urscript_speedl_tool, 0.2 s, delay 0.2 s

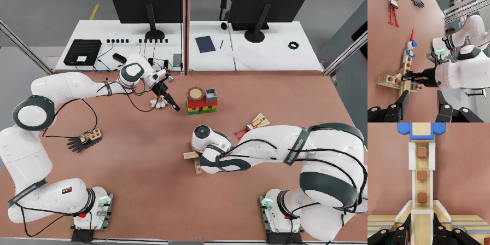R 96 991 268, 7 100 0, 15 -1 -99, 32. L -40 745 451, 65 46 -60, 11 -85 -52, 46. Camera 1046, -1 90 44, 100 1 0

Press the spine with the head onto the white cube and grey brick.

speedl(in_tool([-0.010, -0.014, -0.045, 0.04, -0.05, 0.00]), a=5) # right
rq_move(255) # right
speedl(in_tool([0.000, 0.000, 0.000, 0.00, 0.00, 0.00]), a=5) # left
rq_move(121) # left
